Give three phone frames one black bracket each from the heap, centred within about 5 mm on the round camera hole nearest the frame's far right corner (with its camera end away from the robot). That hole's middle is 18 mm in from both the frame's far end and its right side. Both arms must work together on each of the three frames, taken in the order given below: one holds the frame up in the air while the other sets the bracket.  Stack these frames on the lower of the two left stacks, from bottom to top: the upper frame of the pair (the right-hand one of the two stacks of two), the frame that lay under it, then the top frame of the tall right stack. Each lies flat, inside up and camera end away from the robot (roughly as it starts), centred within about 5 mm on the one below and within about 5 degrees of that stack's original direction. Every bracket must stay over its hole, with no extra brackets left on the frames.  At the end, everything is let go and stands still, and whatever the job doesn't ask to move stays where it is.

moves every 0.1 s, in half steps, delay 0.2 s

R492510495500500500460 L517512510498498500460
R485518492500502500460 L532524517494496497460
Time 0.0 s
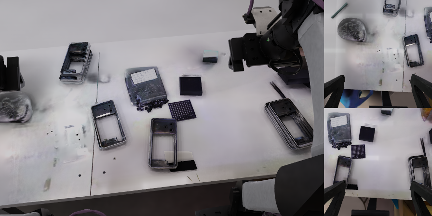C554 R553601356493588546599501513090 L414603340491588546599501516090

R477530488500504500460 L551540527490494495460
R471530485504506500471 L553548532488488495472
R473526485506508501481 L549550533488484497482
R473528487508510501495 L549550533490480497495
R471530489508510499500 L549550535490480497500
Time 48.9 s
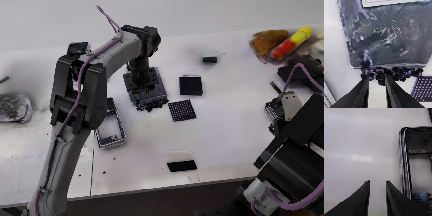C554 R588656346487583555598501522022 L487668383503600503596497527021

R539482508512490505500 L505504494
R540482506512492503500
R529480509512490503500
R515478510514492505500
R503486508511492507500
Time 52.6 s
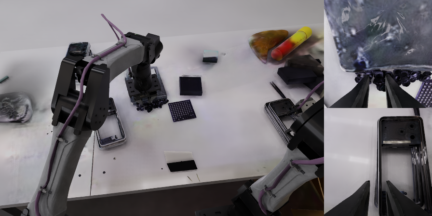C554 R599662347482579559596502528022 L489673382503600501596497527021

R500514498 L504504500
R500514498 L504504500
R500512498 L504504500
R500512496 L504506500
R500512496 L504506498
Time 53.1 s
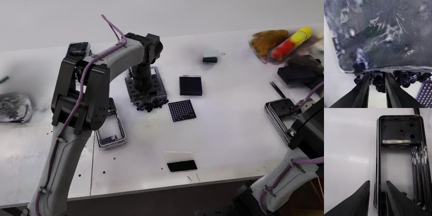C554 R599663347482579559596501528022 L489673382503600502596496527021

R500514496 L504508498
R500512498 L504506498
R502506498 L504504498
L504504498
L504504498
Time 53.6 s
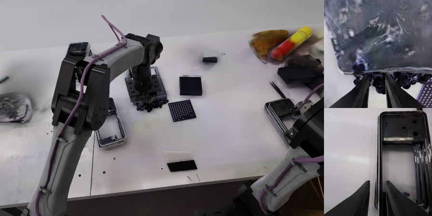C554 R599665346482579558596502528022 L489674382503600502596496527021

L502504498
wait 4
L500500500
R500504500
R500502500500498500479 L500500500500502500486
R500502500500498500479 L500500500500502500486
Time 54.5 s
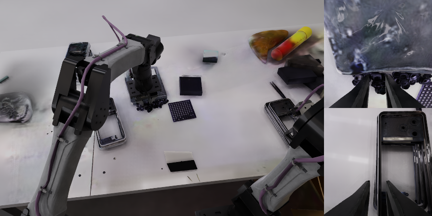C554 R599665346482579559596501528022 L489674382503600502596496528021

R500500500500498500493 L500500500500502500493
hold
hold
hold
R500476500 L500480500500500502500
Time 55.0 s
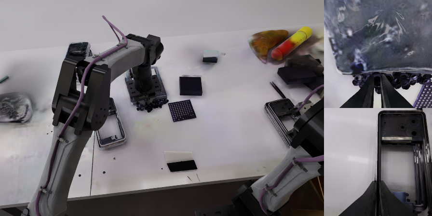C554 R599665346482579559596501529004 L489674382503600502596496528009

R498452500 L500462500502500504500
R470446501 L498436502505500507500
R445442504502498496497 L496412502507500507500
R427450505 L490402501509498509500
R409472501500498500497 L472400501509494509500
R408488499498500504497 L456404499507488509500
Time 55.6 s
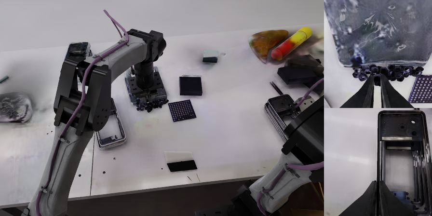C554 R593658347482578559595499531004 L490668382501600503596498526009

R410494497496502502497 L442402500507484507500
R440492500 L451406503510486503500
R445490504500504498497 L435410509510480501500
R443492506500504496497 L422418512510476501500
R423494506 L408428511508472499500
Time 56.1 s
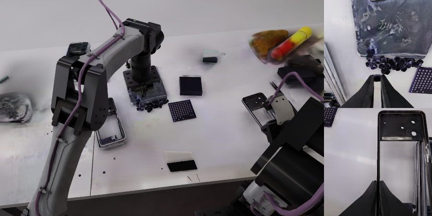C554 R576657346477579557594502535004 L485661381497600502595502530009

R445492504502506496497 L425436506506478501500
R451490507504508496497 L427442503506478501500
R447492511502508496497 L431446503506480499500
R429492511502506496497 L424444500506478499500
R451490511504508496497 L438442502506480499500
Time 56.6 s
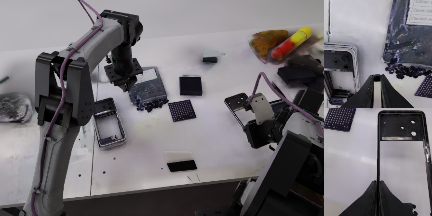C554 R560657346475580555592502539004 L472658383497600500591503542009

R457490512504512496497 L445444502506482499500
R450492515506512497497 L460446500506486499500
R430490515506508497497 L462446500506486499500
R454488517508512497497 L468446501508488497500
R458486522508516499497 L474446501508490497500
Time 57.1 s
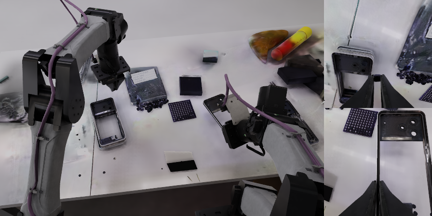C554 R544658345472581551589503545004 L463657383496600498587504549009

R451486523510516499497 L482446502510492497500
R431484521512512499497 L490446501510494497500
R451484523512514499497 L492446499510494497500
R455484528512518499497 L492446499510494497500
R447482529512516499497 L492452499508496497500
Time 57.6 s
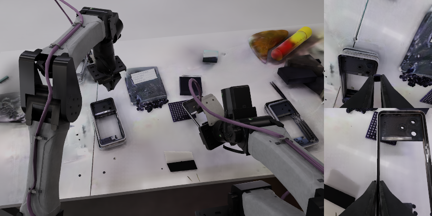C554 R529658344471582549588502548004 L461656384496600498586504552009

R426478531514512501497 L492470499
R444468536518514504497 L496492500
R441458546521516506497 L500504500
R429454547523514508497 L504506502
R411458543521510508497 L504506504
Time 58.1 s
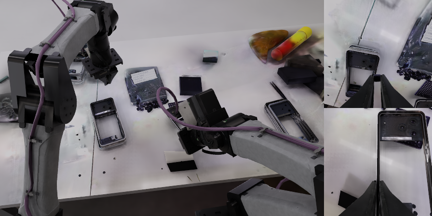C554 R519661343474585546588501548004 L459649383498600502584501554009

R429458541519510510497 L502506504
R431458543519514510497 L502508502
R421458542519512510497 L502510500
R404460538519508510497 L502510500
R424460536519508512497 L502510500
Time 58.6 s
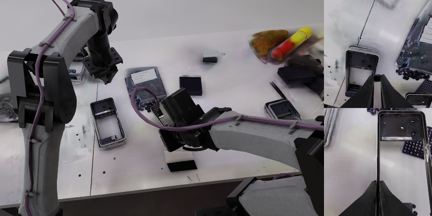C554 R505661344474585546587499549004 L460649384498600503584500554009

R426458537519510512497 L502510500
R420460534517510512497 L502510500
R400462532517506510497 L502508500
R421462530517508512497 L500504500
R422464530517508512497
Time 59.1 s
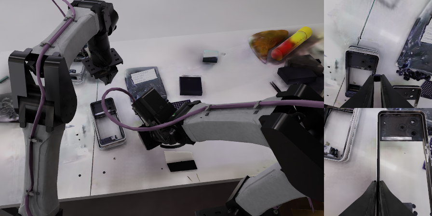C554 R489660346473584546585499552004 L460650384498600502584501554009

R419464528515508512497
R401466526515506510497
R421464524513506511497
R429466523513508509497
R437470522511508507497
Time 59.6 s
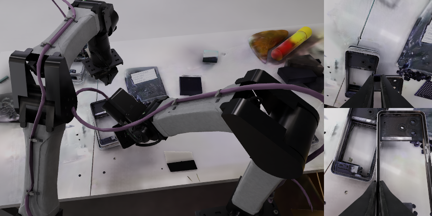C554 R474659347470583547584499554004 L460650384498600502584501554009

R431474521511506507497
R438474516511506507497
R452472515511506507497
R460472516512508505497
R464472518512508505497
